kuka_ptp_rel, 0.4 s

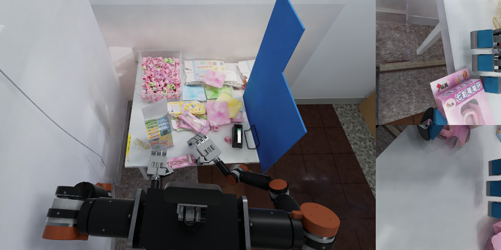R joints 140 -89 -19 46 -86 -48 -20, 452 -24 25, 10 18 -98, -98 -13 -12, 85, tips -100 -51 144, -129 -154 145, -99 -167 142, -74 -188 139. L joints -96 -91 -11 75 -97 78 -94, 354 170 23, 3 10 -99, 85 51 8, 55, tips -101 57 140, -114 138 143, -77 138 136, -47 148 130. Camera -85 13 1311, 50 2 -86, 6 -100 2

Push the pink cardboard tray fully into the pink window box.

R: PTP_REL {A1 0.58, A2 -0.72, A3 -0.85, A4 -1.21, A5 -0.48, A6 0.25, A7 2.21}
R: GRIP(87.6)
L: GRIP(54.0)
